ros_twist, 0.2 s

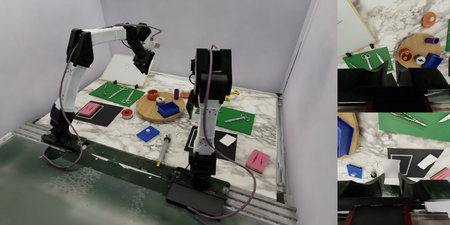R 272 -208 96, 13 4 -99, 8 -100 -3, 45. L 480 144 160, 47 -16 -87, -32 -95 0, 26. Camera -473 -370 673, 75 29 -59, 37 -93 0

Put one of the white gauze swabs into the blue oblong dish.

right_twist: {linear: {x: 0.040, y: 0.100, z: 0.032}, angular: {x: 0.00, y: 0.08, z: -0.46}}
right_gripper: {position: 0.000}
left_twist: {linear: {x: 0.001, y: 0.002, z: 0.000}, angular: {x: 0.00, y: 0.00, z: 0.00}}
left_gripper: {position: 0.025}
